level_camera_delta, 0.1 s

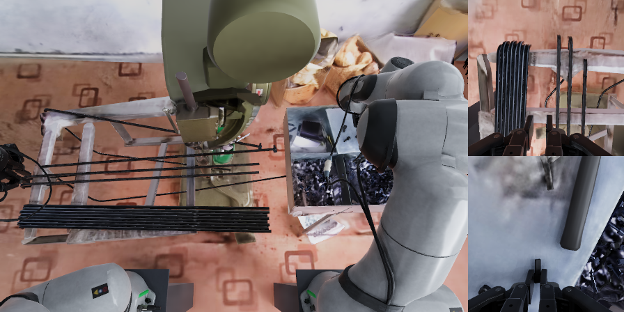R 474 992 487, 3 99 -15, 50 -15 -85, 12. L -588 786 260, 1 100 0, -6 0 100, 19. Camera 1130, 0 92 38, 100 0 0

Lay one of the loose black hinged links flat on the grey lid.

R508498504500501494488 L500500500500500500499
